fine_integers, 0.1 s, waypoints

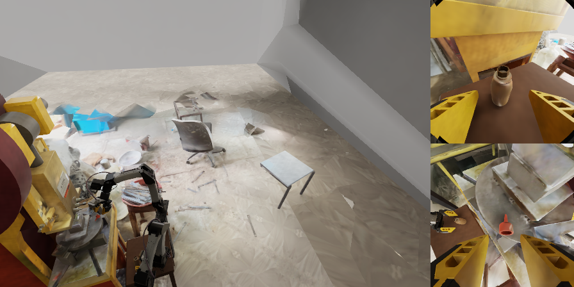R 354 -120 923, 28 61 -74, 94 -31 10, 48. L 107 53 605, 93 -26 -26, -25 -97 6, 81. Camera -389 788 2108, -3 -82 -58, -100 3 0
35404,-11962,92261,-21216,-15979,-8994,4838,10741,5348,60495,23326,-2463,17699,8073

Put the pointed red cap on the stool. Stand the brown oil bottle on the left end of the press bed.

36148,-11071,90856,-21433,-15820,-8837,4784,12140,5294,59000,23652,-3066,18103,8036
